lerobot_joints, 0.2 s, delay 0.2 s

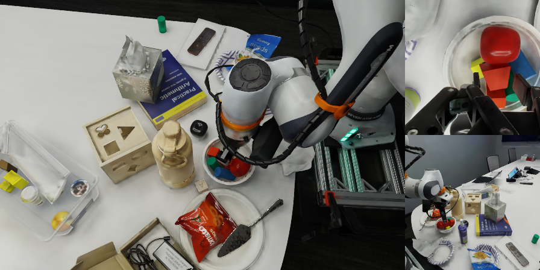R joints 9 -3 15 -162 1 160 51, 336 142 94, 0 -1 -100, 50 87 -1, 46. Camera 398 478 848, 2 -45 -89, -100 -5 0
{"j1.pos": 9.0, "j2.pos": -3.3, "j3.pos": 14.9, "j4.pos": -162.5, "j5.pos": 1.3, "j6.pos": 160.1, "j7.pos": 51.0, "grip.pos": 52}

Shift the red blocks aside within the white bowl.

{"j1.pos": 8.0, "j2.pos": 1.8, "j3.pos": 14.9, "j4.pos": -162.1, "j5.pos": -3.1, "j6.pos": 164.6, "j7.pos": 54.4, "grip.pos": 52}
